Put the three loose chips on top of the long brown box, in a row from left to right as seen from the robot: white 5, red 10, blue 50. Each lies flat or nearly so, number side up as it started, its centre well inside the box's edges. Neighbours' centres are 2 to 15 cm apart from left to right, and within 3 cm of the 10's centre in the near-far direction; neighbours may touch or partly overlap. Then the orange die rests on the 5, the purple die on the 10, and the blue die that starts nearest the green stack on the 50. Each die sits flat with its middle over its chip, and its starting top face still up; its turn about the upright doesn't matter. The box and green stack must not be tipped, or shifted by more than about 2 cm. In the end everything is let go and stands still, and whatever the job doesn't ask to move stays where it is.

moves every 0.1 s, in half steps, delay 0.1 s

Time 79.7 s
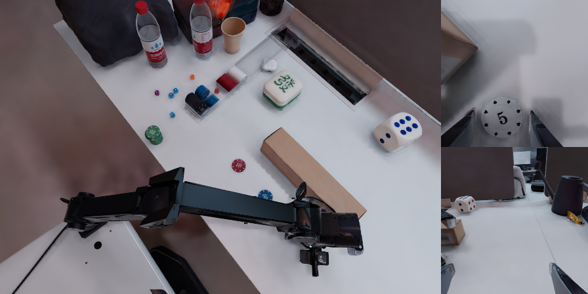C567 R556647203577505563563503423088 L556685271537593496492499400038

L500500502500500500462
L500500502500500502463
L500500500500500500463
hold
L497490504
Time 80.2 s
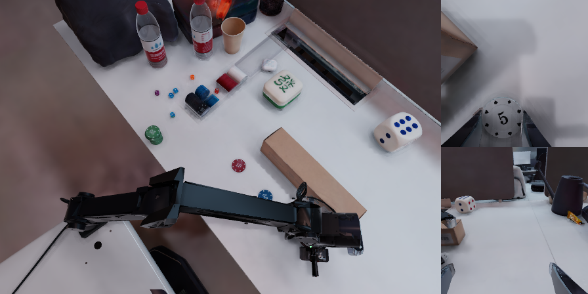C567 R556647203577505563563503423088 L556685271536593496492499400037

L495480507
L486460524500498500490
L481440539500494500490
L474420566500488498490
L467414585500482500490
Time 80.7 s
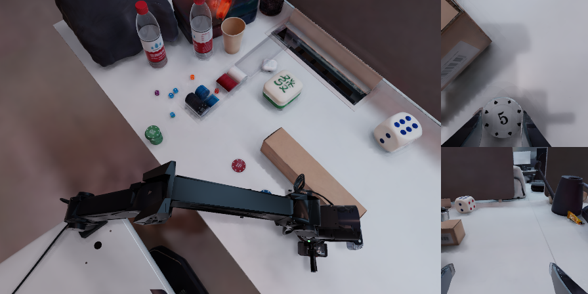C567 R556647203577505563563503423088 L552676277536593497495499400037

L460420611502476500490
L455430626502472500490
L455450640502466500490
L455466648500462502490
L459490639500466502490
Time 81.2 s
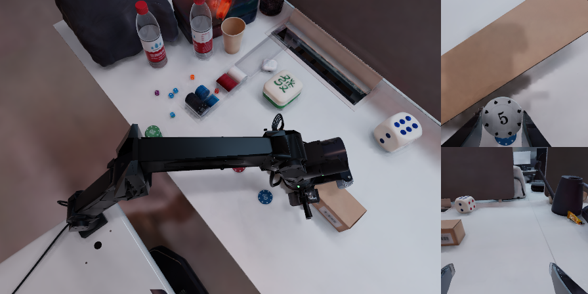C567 R556647203577505563563503423088 L542662310535593507521500402037

L464504626500470500490
L473510597500476498490
L482512576503482496490
L492510545501490496490
L497510528501494496490
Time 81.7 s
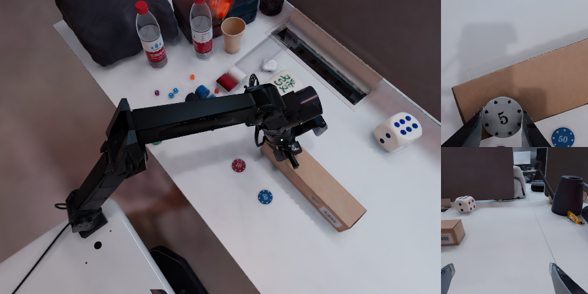C567 R556647203577505563563503423088 L536666329532594512536500407037

L500502512
L501496504
L504492503
L504490503
L504492501
L502492500
L502492502
L502492502
L504492503
L504492501
L504490501
L504492501
L502492502
L502492502
L504492503
L504492501
L502492500
L502492502
L504492503
L504490501
L504490501
L504490503
L502492502
L502492500
L502492500
L502492502
L502492502
L506494499
L509496497
L509496497
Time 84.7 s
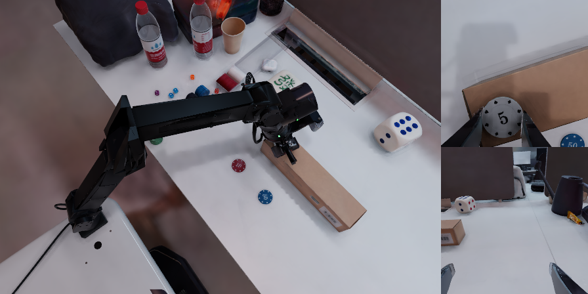C567 R556647203577505563563503423088 L536667331533594513536500407037

L509498497
L506500499500500500515
L504502501500500500515
L502498500500500500513
L502496500
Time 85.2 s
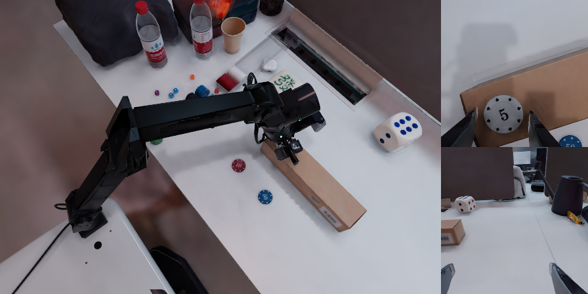C567 R556647203577505563563503423088 L537667330534593513536500407051

L500490500
L496484499
L479476492
L464468487
L442470482
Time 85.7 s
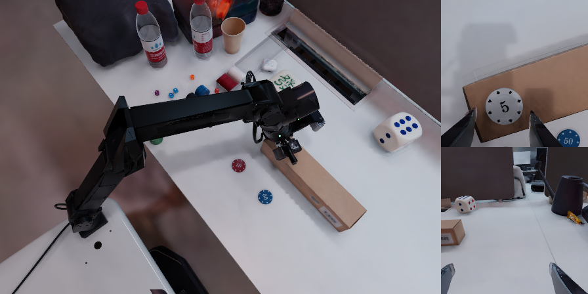C567 R556647203577505563563503423088 L533663329533594513536500407051

L429478479
L421508478501498496500
L419530477503498494500
L434556482503498494500
L451568489503498492500
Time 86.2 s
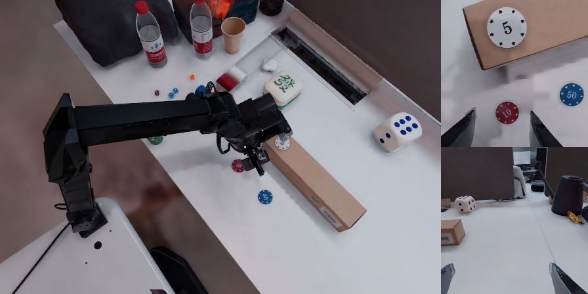C567 R556647203577505563563503423088 L513668322532594512536500407051

L474568495503498492500
L488560500503498492500
L499536504503500492500
L503522505
L505508505
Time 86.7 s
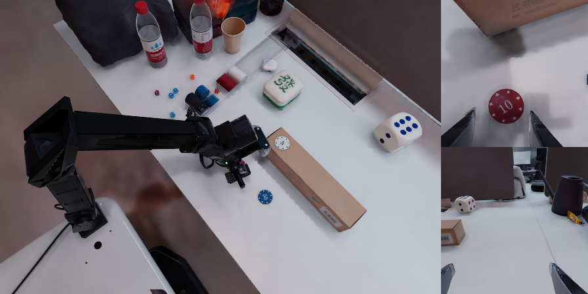C567 R556647203577505563563503423088 L508681321535593514537500407051

L503504505
L502502502
hold
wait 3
L502508500
L504512501
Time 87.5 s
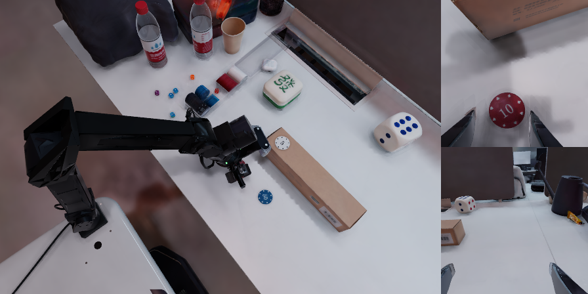C567 R556647203577505563563503423088 L509681321536592514537500407051

L504514499
L504514499
L502512498
L502512500
L502508500
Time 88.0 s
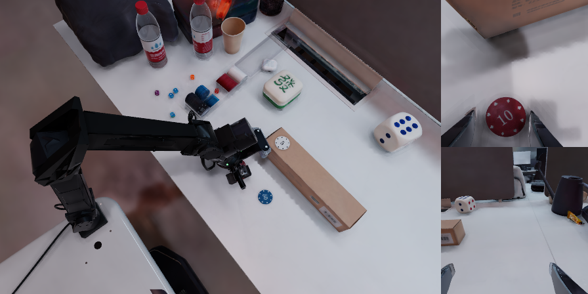C567 R556647203577505563563503423088 L509685321535592514537500407051

L500506500
hold
L500500500
hold
hold
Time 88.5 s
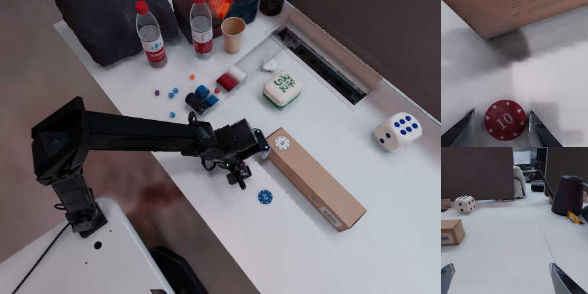C567 R556647203577505563563503423088 L509685321536592514537500407051

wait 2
L500500500500500500460
L500500500500500500460
L500500500500500500463
L500500500500500500464
L500500500500500500464
